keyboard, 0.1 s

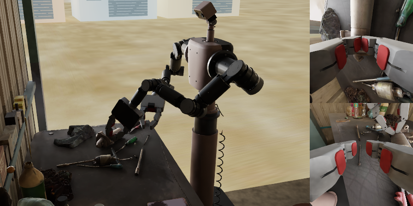R -46 786 1747, -17 38 -91, -98 -1 18, 32. L -249 802 1633, -50 82 28, 72 58 -39, 11. Base. Camera 856, 0 34 94, 100 0 0

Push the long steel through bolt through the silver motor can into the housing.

R> z6 L> x1
